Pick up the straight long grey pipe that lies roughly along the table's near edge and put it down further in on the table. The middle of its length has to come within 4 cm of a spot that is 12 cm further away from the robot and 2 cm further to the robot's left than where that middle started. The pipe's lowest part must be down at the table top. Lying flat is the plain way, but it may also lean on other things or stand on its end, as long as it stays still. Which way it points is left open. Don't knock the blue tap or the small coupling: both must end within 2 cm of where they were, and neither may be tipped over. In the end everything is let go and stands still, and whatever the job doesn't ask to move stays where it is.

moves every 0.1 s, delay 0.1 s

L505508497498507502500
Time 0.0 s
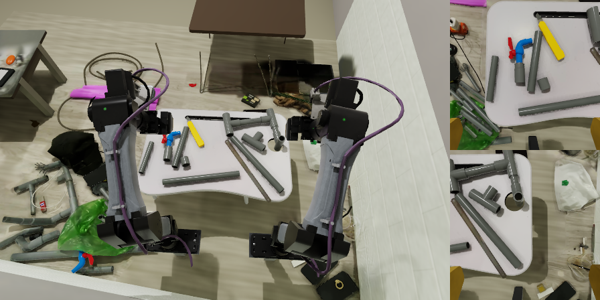C561 R560657351502587549600500495093 L444658358504587548600498496093

L511515495496513504500
L520528491493524507489
L527535488492533509489
L529538486493539511488
L529537486494541511493
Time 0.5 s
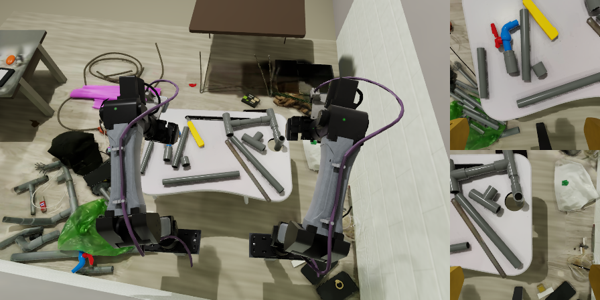C561 R560657351502587549600500495093 L451671355509594534595502469080

L527536488495542511489
L526537489495542512492
L523539489494542512490
L522542490493543512494
L519545491492542512500
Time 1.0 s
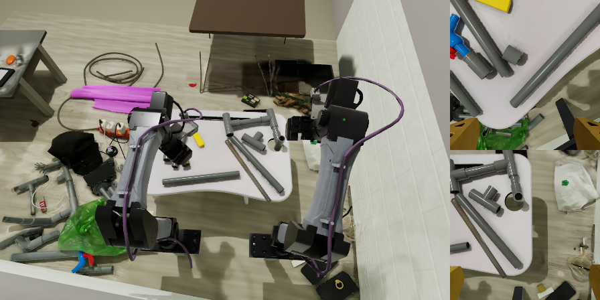C561 R560657351502587549600500495093 L462687349511598517566506426064

L518549492491542512500
L514547494491539511500
L511542495492536510500
L506532497495529508500
L504526497496524506500
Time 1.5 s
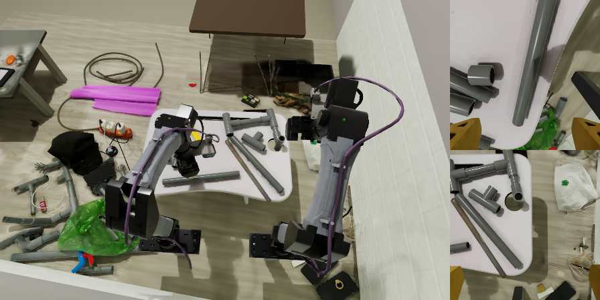C561 R560657351502587549600500495093 L468704346504600503529502404064

L501515498497516504500
L500509497497510503500
L499505496497506502500
L499504494497504502500
L499504493497503502500
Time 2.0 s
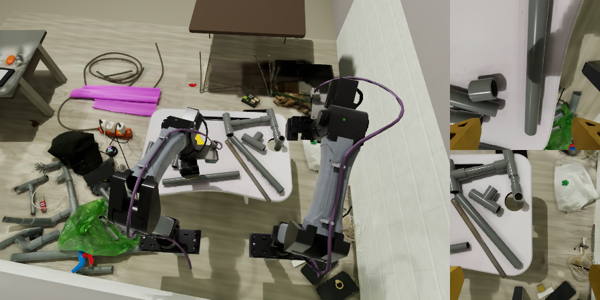C561 R560657351502587549600500495093 L469708347501600503515503401064

L499504493497503502500
L499504493497503502500
L499503495497502501500
L499502496
L499501496
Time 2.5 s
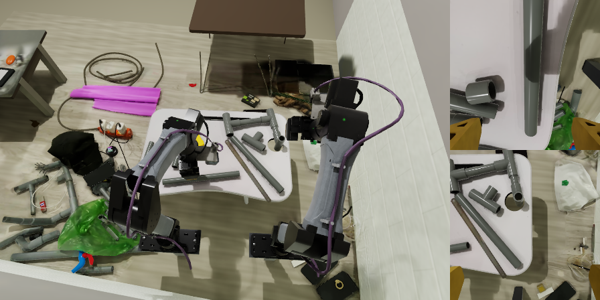C561 R560657351502587549600500495093 L469709347501600501512501401064

L499500496
L499500496
L499500497
L499500497
L499500497
L499500498
hold
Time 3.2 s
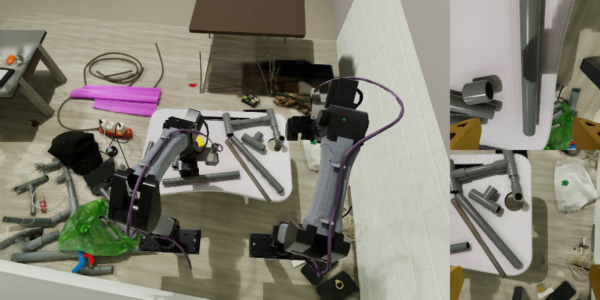C561 R560657351502587549600500495093 L469709346500600500511500401064

hold
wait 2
L507512504503499499500
L515524509505499499500
L521537510506499498500
L525542516507499497500
